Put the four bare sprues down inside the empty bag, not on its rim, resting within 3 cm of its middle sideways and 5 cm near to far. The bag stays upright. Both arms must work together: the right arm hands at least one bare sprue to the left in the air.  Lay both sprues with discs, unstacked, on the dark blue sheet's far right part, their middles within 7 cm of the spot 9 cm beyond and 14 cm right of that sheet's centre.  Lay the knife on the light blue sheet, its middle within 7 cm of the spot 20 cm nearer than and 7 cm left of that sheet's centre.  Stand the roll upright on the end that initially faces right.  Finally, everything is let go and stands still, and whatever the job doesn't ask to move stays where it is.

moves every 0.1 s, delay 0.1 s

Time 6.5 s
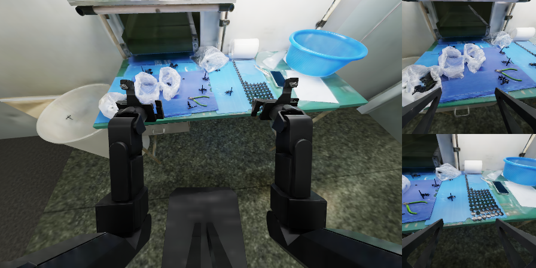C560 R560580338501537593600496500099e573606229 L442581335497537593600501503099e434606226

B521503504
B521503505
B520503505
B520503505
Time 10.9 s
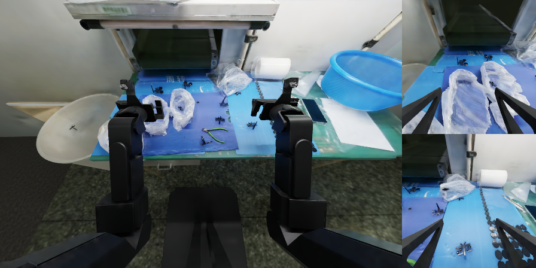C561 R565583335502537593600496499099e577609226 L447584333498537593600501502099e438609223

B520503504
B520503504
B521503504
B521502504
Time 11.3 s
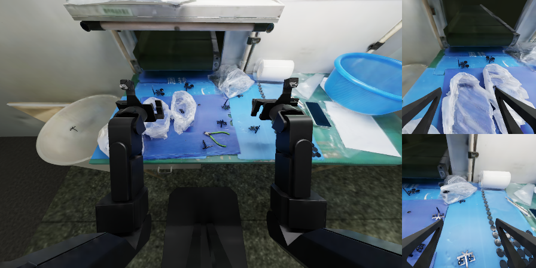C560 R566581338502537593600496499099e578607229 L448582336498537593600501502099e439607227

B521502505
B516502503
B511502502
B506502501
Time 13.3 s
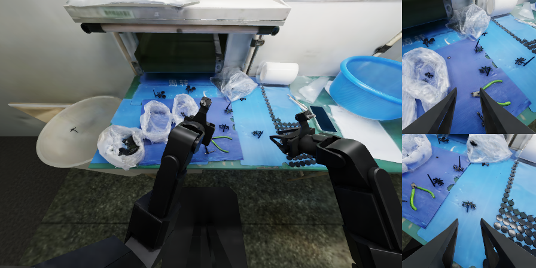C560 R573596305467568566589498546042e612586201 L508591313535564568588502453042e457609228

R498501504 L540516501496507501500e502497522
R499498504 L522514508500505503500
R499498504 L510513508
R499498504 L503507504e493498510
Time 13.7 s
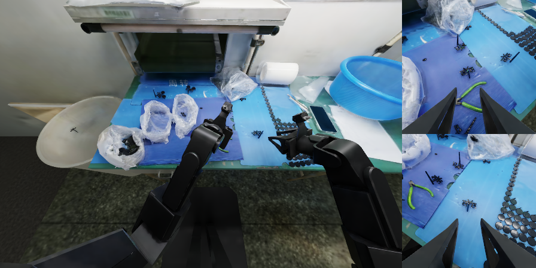C560 R573598305467568565589499546042e612586202 L522597312539568562584500446042e460608233

R499498504 L501502502e493498510
R499497504 L500498502
R499498503 L500498502
L501498501
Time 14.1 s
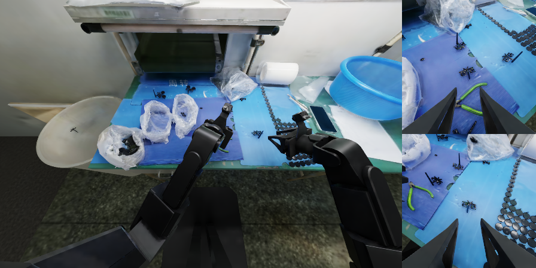C560 R573597305467568566589499546042e611587202 L522598313539569561584500446042e458608235

L500498501
hold
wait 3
R497504504 L503504506
R493509509 L507509511
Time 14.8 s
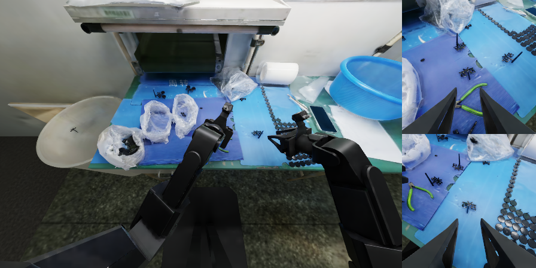C560 R572598306467568566589499546042e611588203 L523598313539568562584500446042e458608236

R489515514 L510516517
R488518516 L512519519e496495522
R491517514 L511518517e494495523
R493514512 L509515514
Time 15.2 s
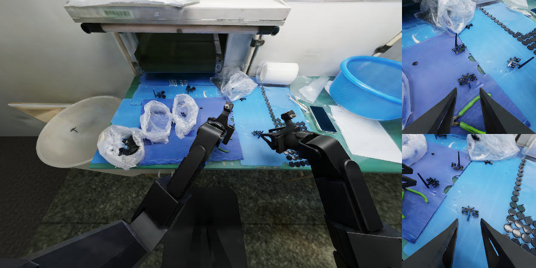C560 R569603311467567566589498546042e608591207 L526603320540568562584499446042e458607240

R497509508 L504513507
R497506506 L504510504
R498504504 L504504504e494496512
R498503503 L504502504e492495514
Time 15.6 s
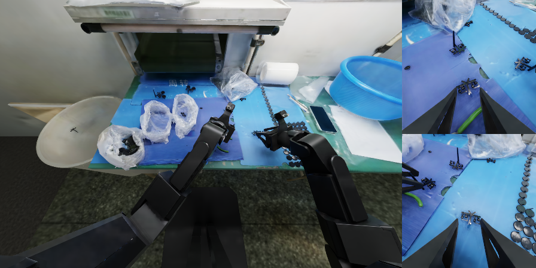C560 R567607315467568566589499546042e606593210 L529608323540569561585499447042e456606245

R499501501500500500460 L501500503501501501460
R500500500499500500460 L500501500499500500460
R500500500500500500473 L500501499499500500473
R500499501500500501493 L500500499500500500493
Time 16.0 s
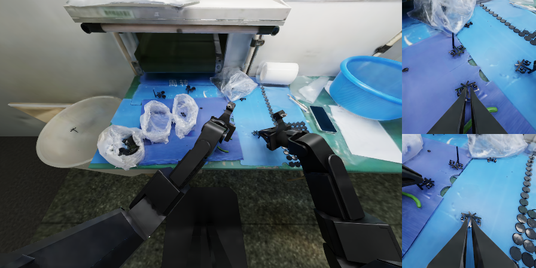C560 R567608315467568566589499546005e605593211 L529607324540568561584500446006e455605248

hold
hold
hold
hold
hold
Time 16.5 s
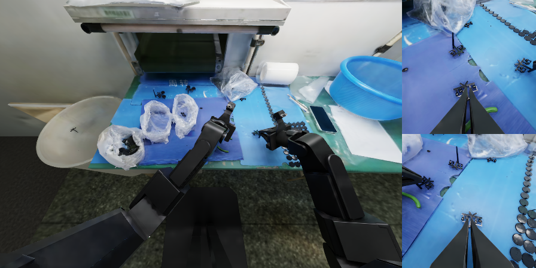C560 R567608315467568566589499546003e605593211 L529607324540568561584500446004e455605248

hold
hold
R500491500 L500491500
R499483500 L499483500
R490474503499496504497 L488464500499506502497
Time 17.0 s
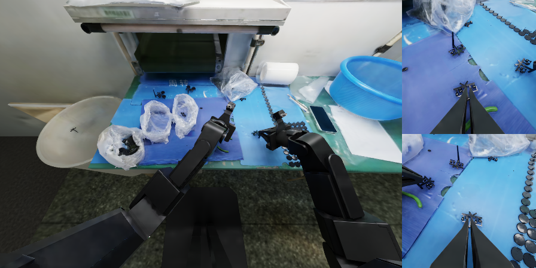C560 R566607315466569564589501546003e606594214 L528608323538570560584500446004e452604251

R481469506498492510497 L476447501499511503497e471484538
R470466514496488516497 L455433509503514503497e450475549
R461469515493483521497 L443436509503517505497
R458472519491482523497 L433454507502518507497
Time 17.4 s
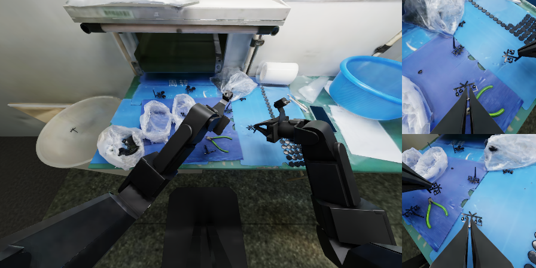C560 R555595317443563553579523557003e606594223 L519594321545577545571499430004e441598261

R460476519489483523497e506491551 L429468507502518507497e415452525
R458477518489483523497e504489551 L422483507500516509497e408444512
R458480516489482521497 L420490507501516511497
R462480517489483522497 L427494504498518509497
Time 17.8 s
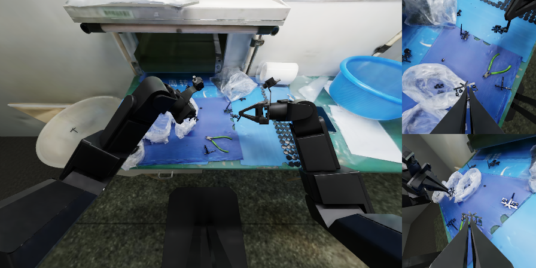C560 R535581323411539521542559569003e604592246 L488584320548584526542503410004e406577268

R459479518489485523497e485493545 L425499507496516509497e438436493
R463485514490487518497e490489539 L424501512497513509497e445434492
R473492511493489511497 L423507509497512512497
R483495508495493509497 L446516506496509507497
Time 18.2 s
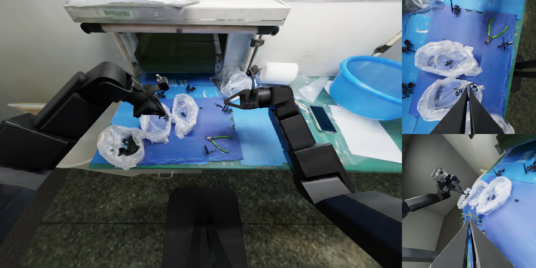C560 R521573328401514498510574566003e600589261 L459584320543590510517503401004e386557264

R486496505496496507497e499492515 L463521505497506505497e487475498
R493499502498498502497e511488509 L480527504497502502497e493484500
R500504500500499497497 L485530503499500503497
R505504501 L496524501
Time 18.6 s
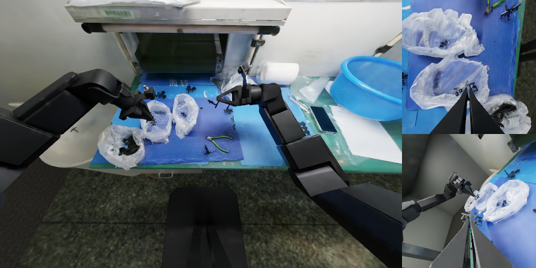C560 R515571329401507493501577564003e598588266 L450592321540592505510501401004e381550263

R504502500 L502518499
R504502500e511491501 L504509500e501500502
R504502500e511491501 L504502501e500496503
R504503499
